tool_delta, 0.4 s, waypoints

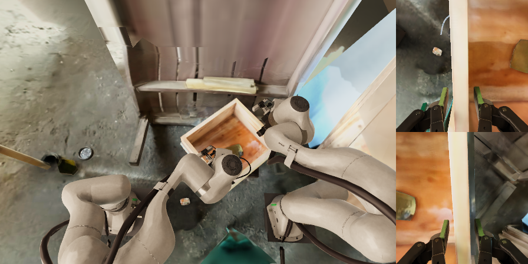R 313 1020 477, -12 98 15, 79 0 61, 46. L 59 1016 249, -12 98 14, 78 1 62, 45. Camera 1490, -1 91 42, 100 1 0

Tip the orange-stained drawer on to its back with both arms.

R500500512500500500496 L506499516499501500496
